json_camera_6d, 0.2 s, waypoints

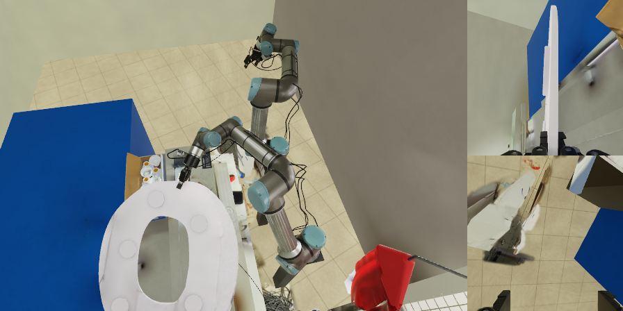R 113 -607 1864, -34 45 82, -79 34 -52, 87. L -271 156 1378, -41 90 -15, 1 17 99, 10. Camera 1543, 0 -56 -83
{"right": {"position": [0.113, -0.607, 1.864], "rotation": [0.515, 0.823, -0.238, -0.786, 0.342, -0.516], "gripper": 0.087}, "left": {"position": [-0.271, 0.156, 1.378], "rotation": [-0.911, -0.403, 0.082, 0.015, 0.168, 0.986], "gripper": 0.010}}

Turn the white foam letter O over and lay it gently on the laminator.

{"right": {"position": [0.113, -0.607, 1.864], "rotation": [0.515, 0.823, -0.238, -0.786, 0.342, -0.516], "gripper": 0.087}, "left": {"position": [-0.238, 0.169, 1.369], "rotation": [-0.890, -0.442, 0.111, 0.038, 0.169, 0.985], "gripper": 0.000}}
